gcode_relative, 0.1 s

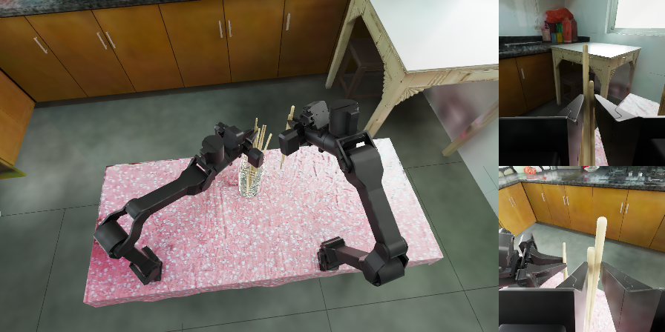R 321 -172 409, 76 49 -42, 51 -86 -7, 10. L 368 -68 303, 69 -71 -9, -71 -70 4, 9. Camera -123 -29 989, 47 -2 -88, -6 -100 -1

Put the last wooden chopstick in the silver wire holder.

T1 G91 G1 X0.0 Y0.0 Z0.0 A0.0 B0.0 C0.0 S0.0
T2 G91 G1 X-0.7 Y-0.1 Z-6.1 A0.0 B0.0 C0.0 S7.1
